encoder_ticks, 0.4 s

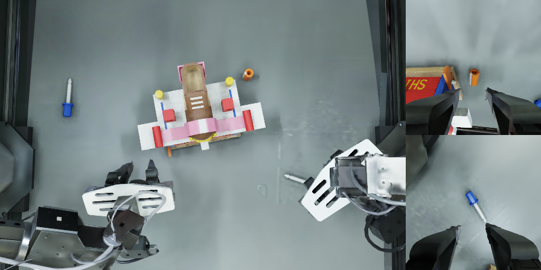R joints -1 -14 43 5 63 -133, -15 -226 99, -9 -5 -99, -66 75 2, 35. L joints -16 8 25 29 66 54, 7 123 87, 45 -3 -89, -8 99 -7, 31. Camera 24 -4 714, 7 0 -100, 0 -100 -1
2042,1884,2535,2108,2770,536,35,1862,2143,2328,2376,2799,2657,31

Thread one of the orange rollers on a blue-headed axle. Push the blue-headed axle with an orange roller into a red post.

2135,1937,2593,2076,2732,314,34,1902,2221,2354,2429,2751,2664,31
